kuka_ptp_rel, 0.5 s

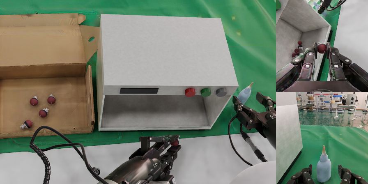R joints 28 8 -76 58 106 -27 -20, 508 -268 48, 88 16 -44, 17 -98 -1, 66. L joints -30 -39 149 -95 -93 -10 25, 350 -27 117, 63 -64 -43, -72 -27 -64, 18. Camera -3 193 886, 53 -17 -83, -8 -99 14

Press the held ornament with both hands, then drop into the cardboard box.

R: PTP_REL {A1 -13.03, A2 3.97, A3 -1.77, A4 15.90, A5 -1.56, A6 0.54, A7 9.85}
R: GRIP(65.4)
L: GRIP(5.0)
